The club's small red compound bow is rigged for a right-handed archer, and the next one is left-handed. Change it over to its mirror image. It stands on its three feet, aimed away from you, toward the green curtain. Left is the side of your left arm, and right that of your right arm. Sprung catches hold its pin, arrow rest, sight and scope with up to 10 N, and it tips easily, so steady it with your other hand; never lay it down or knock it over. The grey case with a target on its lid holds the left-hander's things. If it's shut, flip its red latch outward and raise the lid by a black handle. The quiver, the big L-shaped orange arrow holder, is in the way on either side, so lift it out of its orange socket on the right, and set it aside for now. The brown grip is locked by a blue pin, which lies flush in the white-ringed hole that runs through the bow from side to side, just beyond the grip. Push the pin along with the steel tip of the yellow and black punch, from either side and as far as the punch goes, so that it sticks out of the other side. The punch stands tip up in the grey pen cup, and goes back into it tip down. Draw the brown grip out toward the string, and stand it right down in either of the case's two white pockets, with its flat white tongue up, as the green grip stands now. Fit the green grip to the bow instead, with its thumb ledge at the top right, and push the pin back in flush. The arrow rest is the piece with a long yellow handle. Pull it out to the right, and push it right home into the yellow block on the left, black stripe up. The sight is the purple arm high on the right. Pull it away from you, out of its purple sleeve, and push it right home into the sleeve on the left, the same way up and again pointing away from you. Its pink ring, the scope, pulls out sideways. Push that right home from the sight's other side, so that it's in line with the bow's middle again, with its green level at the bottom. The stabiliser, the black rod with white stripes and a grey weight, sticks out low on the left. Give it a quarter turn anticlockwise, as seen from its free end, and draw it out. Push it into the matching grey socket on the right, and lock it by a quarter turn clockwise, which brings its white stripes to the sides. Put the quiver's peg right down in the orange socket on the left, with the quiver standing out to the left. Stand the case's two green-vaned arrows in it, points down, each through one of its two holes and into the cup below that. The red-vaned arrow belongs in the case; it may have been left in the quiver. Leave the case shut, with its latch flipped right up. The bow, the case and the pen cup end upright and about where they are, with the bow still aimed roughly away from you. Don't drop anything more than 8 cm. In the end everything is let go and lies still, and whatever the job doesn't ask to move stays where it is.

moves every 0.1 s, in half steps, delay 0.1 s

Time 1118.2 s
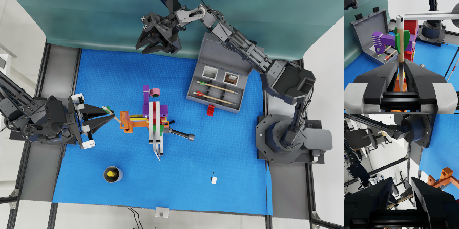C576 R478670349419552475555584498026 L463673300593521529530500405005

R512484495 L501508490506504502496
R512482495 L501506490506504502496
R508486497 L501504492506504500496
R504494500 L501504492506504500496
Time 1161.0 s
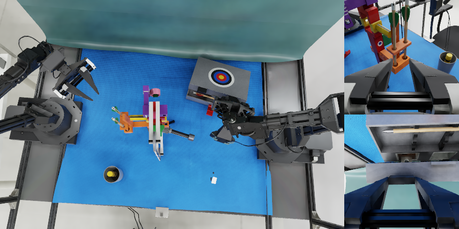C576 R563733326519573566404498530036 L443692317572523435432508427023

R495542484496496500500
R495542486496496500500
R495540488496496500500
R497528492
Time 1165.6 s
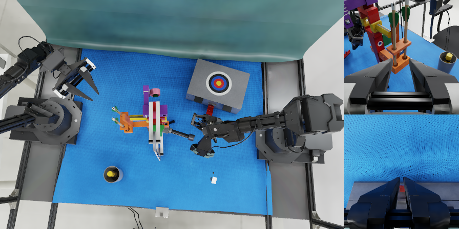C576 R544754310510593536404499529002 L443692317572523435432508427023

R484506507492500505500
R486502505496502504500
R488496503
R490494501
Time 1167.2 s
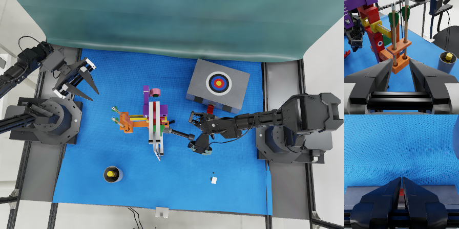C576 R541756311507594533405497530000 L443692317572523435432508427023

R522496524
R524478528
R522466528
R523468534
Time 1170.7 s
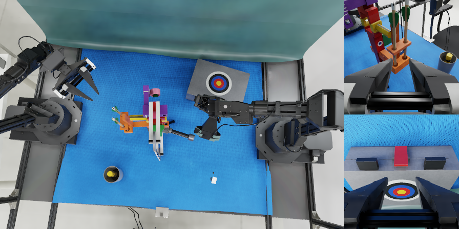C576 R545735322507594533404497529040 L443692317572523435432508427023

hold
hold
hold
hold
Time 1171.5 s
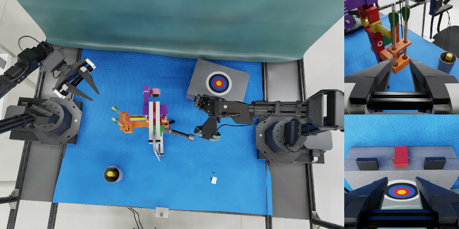C576 R545735321507594533404498529040 L443692317572523435432508427023

done
